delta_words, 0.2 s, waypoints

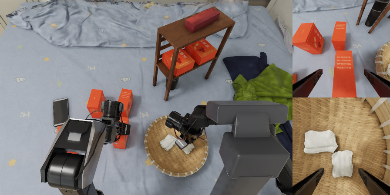R 198 816 280, 8 100 2, 77 -8 63, 67. L -101 738 320, 6 88 47, 99 0 -13, 82. Camera 876, 2 85 53, 100 -2 0

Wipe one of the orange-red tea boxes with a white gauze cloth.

R right 1 down 2 tipaway 0 close 1 L right 0 tipaway 0 close 1
